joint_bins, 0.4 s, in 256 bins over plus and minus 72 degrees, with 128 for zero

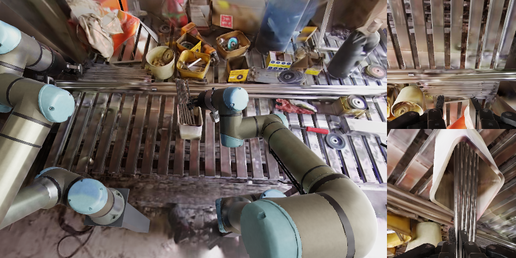R joints 100 -102 135 -162 -68 -21, 418 -16 243, 49 48 -73, -65 75 6, 7. L joints 73 -127 112 -104 -82 -14, 373 401 427, 49 2 -87, -1 100 1, 33. Camera -155 -41 1014, 49 1 -87, 5 -100 1

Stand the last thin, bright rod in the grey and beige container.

128 128 128 128 128 128 6 128 128 128 128 128 128 98
